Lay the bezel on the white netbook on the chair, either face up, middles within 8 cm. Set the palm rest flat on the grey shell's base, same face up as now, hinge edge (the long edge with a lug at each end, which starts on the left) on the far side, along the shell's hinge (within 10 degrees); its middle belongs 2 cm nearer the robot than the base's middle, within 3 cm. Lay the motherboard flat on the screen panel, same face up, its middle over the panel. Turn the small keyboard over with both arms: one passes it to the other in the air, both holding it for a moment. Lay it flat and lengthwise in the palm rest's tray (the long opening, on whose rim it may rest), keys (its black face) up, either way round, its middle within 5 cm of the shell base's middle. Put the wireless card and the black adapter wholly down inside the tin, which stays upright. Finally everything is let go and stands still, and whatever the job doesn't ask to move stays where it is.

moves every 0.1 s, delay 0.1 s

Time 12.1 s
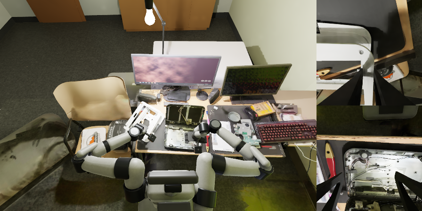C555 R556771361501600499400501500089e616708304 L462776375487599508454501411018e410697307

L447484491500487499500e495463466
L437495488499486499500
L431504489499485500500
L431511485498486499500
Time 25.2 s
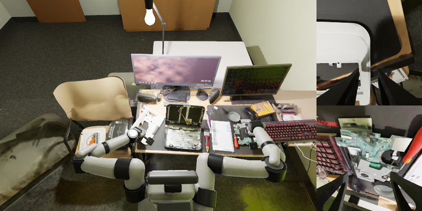C555 R651771375535590524407535504073e615684297 L460784373486599507450499414032e410698308

L499499504
L499499503
L500499502
hold
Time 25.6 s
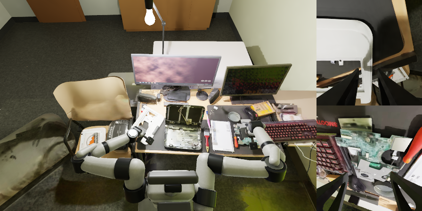C555 R651771375535590524407535504073e615684297 L460783374486599508450500413032e410698308

hold
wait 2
L500502502
L500504503501501500500
L500506502
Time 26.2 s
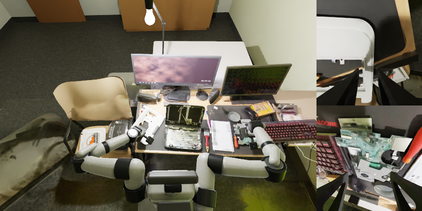C555 R651771375535590524407535504073e615684297 L460783375486599509450501413032e410698308

L500508500
L500509499
L500510498
L500509498
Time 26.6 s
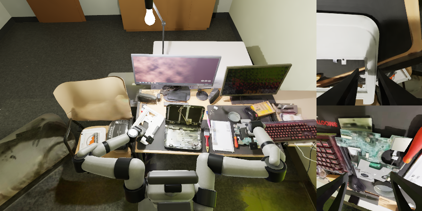C555 R651771375535590524407535504073e615684297 L459785376486599510450502413032e410699309

L500509497
L500507497
L500505497
L500503497e501497501
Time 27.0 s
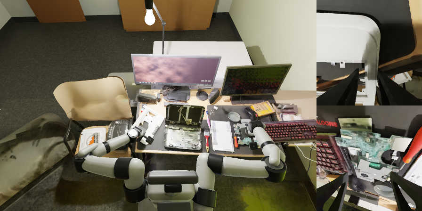C555 R651771375535590524407535504073e615684297 L459787376486599510451502413032e411700309

L501503497e501496501
hold
hold
hold
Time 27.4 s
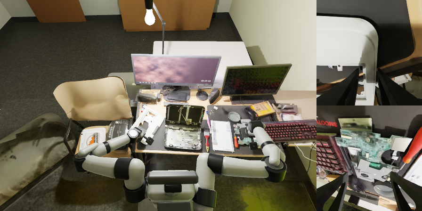C555 R651771375535590524407535504073e615684297 L459788375486599509450501413032e411699310

hold
L499502499500500500495
L500503498500500499495
L500503498500500500479
L499502498500500500482
L499501498499500500490
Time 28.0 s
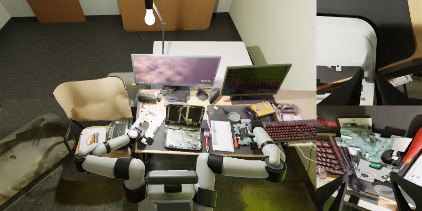C555 R651771375535590524407535504073e615684297 L460788376487599510450502413019e411699310

L499501498499500500490
L500501499500500500490
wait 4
L498494498
L497487497
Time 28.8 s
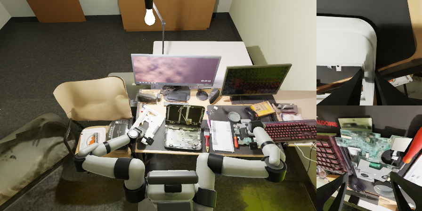C555 R651771375535590524407535504073e615684297 L459788375487599510450502414019e411698309

L494476495
L494467496
L494470498
L494478500
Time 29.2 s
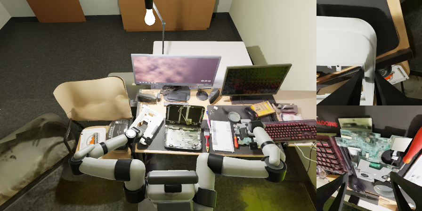C555 R651771375535590524407535504073e615684297 L457780373487599510450502413019e410693305

L498489500
L500494501
L502496502
L502496502
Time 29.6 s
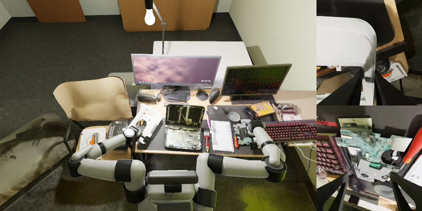C555 R651771375535590524407535504073e615684297 L456777372487599510450502413019e409691303

L501496501
L501496502
L501497502
hold
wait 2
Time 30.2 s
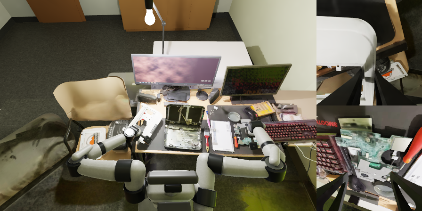C555 R651771375535590524407535504073e615684297 L456776373487599510450502413019e409690302

L497499496500501500490
L493499492499502500490
L484499481499504500490
L477500473500507500490
L475499463499512500490
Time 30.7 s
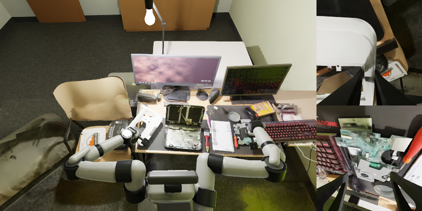C555 R651771375535590524407535504073e615684297 L453776367488599509445501417019e409687297

L476498460499515500490
L490498463499518499490
L502499468499520499490
L519500479499522498490
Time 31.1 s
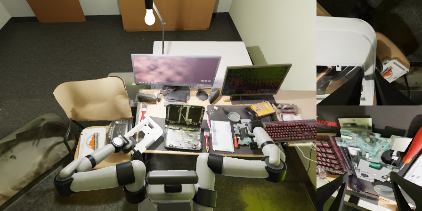C555 R651771375535590524407535504073e615684297 L448775350491599509424499435019e409678283

L528502485498522498490
L539503496498522498490
L549504501498523498490e503511536
L553505510498522499490e507514549
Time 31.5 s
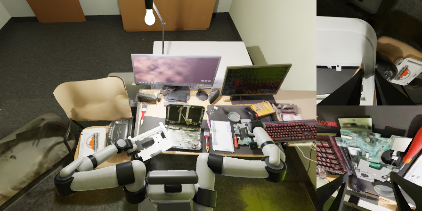C555 R651771375535590524407535504073e615684297 L463777345497600507408499462019e410680289

L551501523500521500490
L552502528501517499490
L551507521498515499490
L550508524497514499490
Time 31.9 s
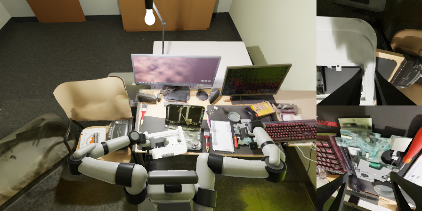C555 R651771375535590524407535504073e615684297 L480777355498600508401500484019e413687306

L550508528498513499490
L548508528498511499490
L546508528498510498490
L538508525498507499490
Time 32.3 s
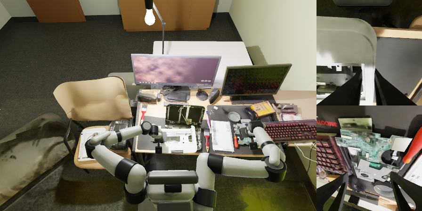C555 R651771375535590524407535504073e615684297 L499779368500600507400500501019e423697326

L531510521498505499490
L519515512498504499490
L510518508
L503518503
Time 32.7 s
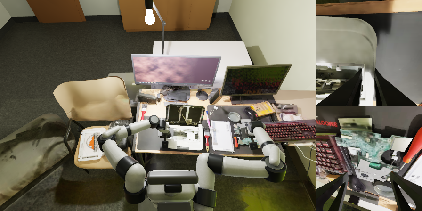C555 R651771375535590524407535504073e615684297 L509782376501600505400501508019e432704335

L501515502
L503509499
L502505499
L501503499
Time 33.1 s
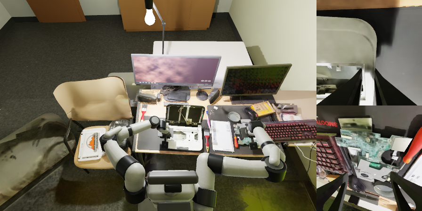C555 R651771375535590524407535504073e615684297 L509786377501600505400500508019e434707336

L501503499
L501503499
L501504499
L501503499
L500502499
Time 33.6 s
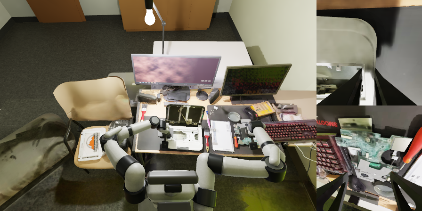C555 R651771375535590524407535504073e615684297 L509786377501600505400501507019e434707336

L501502499
L500502499500500500520
L500502499500500500520
L499502499500500501515
hold
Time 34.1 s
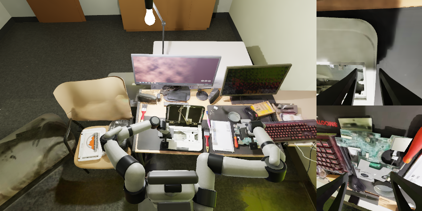C555 R651771375535590524407535504073e615684297 L509787377502600505400501508037e434707336

hold
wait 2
R501506500 L500494500
R503511500 L500489500
R506520502500501500500 L501474500
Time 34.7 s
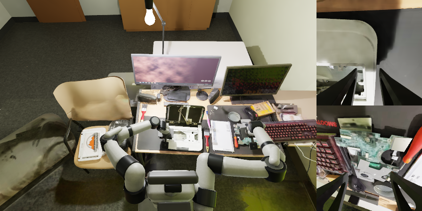C555 R651772375535590524407535504073e615686297 L510786376501600504400501508038e434705336

R508528502 L503462501
R507528503 L505452504501500500508
R507526502 L506450502501500500508
R504519501 L506455501501501500508
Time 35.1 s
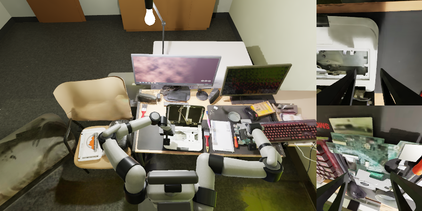C555 R654780377536590525407536505073e617693298 L511772377502600503400502507043e434699335

R503515500 L505461500501501500505
R501509500499501501465 L502474500
R500504500500501500465 L501483499
R499495499500500500480 L500492499
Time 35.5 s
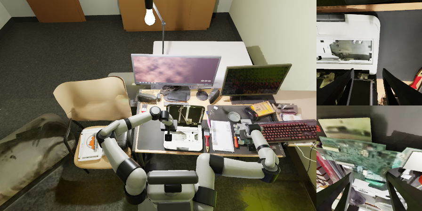C555 R655785378535590524406535505054e618699299 L513759377502600504400502507049e434692335

R500487499500500500488 L500497499e503488498
R499476499500500500488 L500498499e504487498
R498465502501500499488 L500497501
R499466504 L502497500
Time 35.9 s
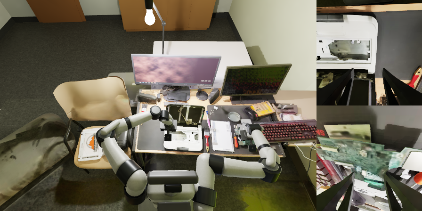C555 R654782376535591522406534505050e617696299 L512758377501600504400501507049e435689334

R501475503 L502499499
R500489501 L501499499
R498496500
R498499500
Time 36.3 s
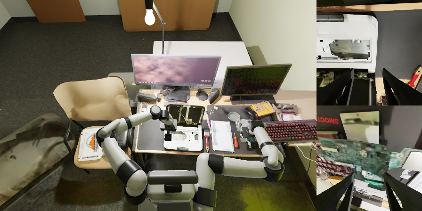C555 R655773378536590524407536506050e616690298 L513757377501600504400501507049e435689334

R499498500
R499498500
hold
hold
hold
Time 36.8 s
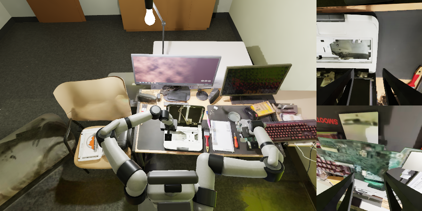C555 R655773378536590524407535506050e616690298 L513757377502600504400501507049e435689334

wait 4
R493500500
R487501501500501501490
R474500503
R463500503500502500490
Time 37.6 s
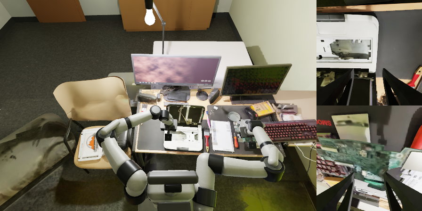C555 R650774377534591523406534506050e616688298 L513757377502600504400501507049e435689334

R445499506501502502490
R440499506501503501490
R438499508501502502490
R442500508501502502490
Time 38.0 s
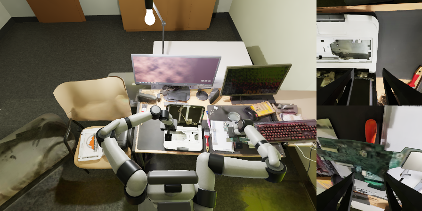C555 R628774377533592521405531509050e615686297 L513757377502600504400501507049e435689334

R457507506
R468514505502501501490
R484523502
R495527501
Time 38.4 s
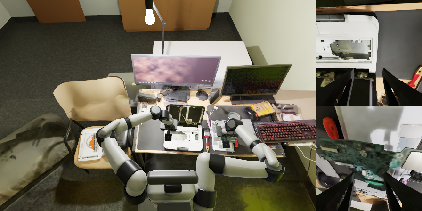C555 R610777379530593523405528511050e616691298 L513757377502600504400501507049e435689334

R500524500
R502518500
R504509502
R505503503
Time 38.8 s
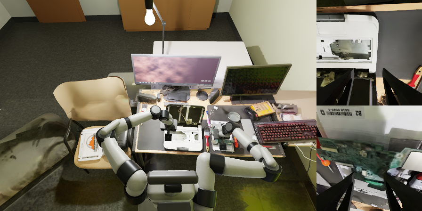C555 R609785378529593521404527511050e617695299 L513757377502600504400501507049e435689334

R504501503
R504501502
R504501502
R504501502
R503501502
